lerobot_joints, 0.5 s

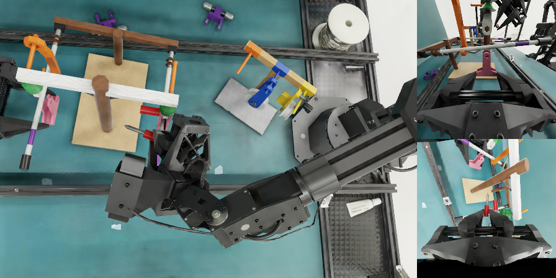R joints 27 10 11 -48 75 47, -44 -53 181, 64 34 -69, 76 -20 61, 13. L joints 26 26 73 34 -92 5, 33 140 71, -13 -99 -8, -99 13 1, 53. Camera -171 -3 758, 22 -22 -95, -3 -97 22
{"right_j1.pos": 26.9, "right_j2.pos": 9.5, "right_j3.pos": 10.7, "right_j4.pos": -47.6, "right_j5.pos": 75.4, "right_j6.pos": 47.5, "right_grip.pos": 16, "left_j1.pos": 25.6, "left_j2.pos": 25.9, "left_j3.pos": 73.0, "left_j4.pos": 33.6, "left_j5.pos": -91.5, "left_j6.pos": 4.7, "left_grip.pos": 66}

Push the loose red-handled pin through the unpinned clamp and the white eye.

{"right_j1.pos": 27.4, "right_j2.pos": 23.8, "right_j3.pos": -2.3, "right_j4.pos": -64.8, "right_j5.pos": 84.4, "right_j6.pos": 39.4, "right_grip.pos": 0, "left_j1.pos": 25.6, "left_j2.pos": 25.9, "left_j3.pos": 73.0, "left_j4.pos": 33.6, "left_j5.pos": -91.5, "left_j6.pos": 4.7, "left_grip.pos": 51}
